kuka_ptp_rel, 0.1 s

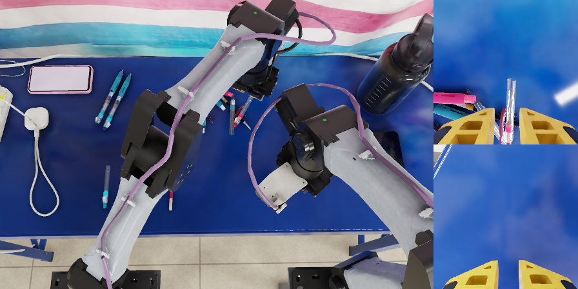R joints 23 82 51 -60 0 -108, 206 -144 63, -1 0 -100, 76 65 -1, 12. L joints -36 141 130 -75 0 -8, 400 -61 53, 6 -4 -100, -46 -89 1, 15. Camera 1 25 847, 33 -2 -94, -2 -100 1

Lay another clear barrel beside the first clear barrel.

R: GRIP(10.3)
L: PTP_REL {A1 0.01, A2 -0.10, A3 -0.76, A4 0.81, A5 -0.01, A6 -0.18}
L: GRIP(14.9)
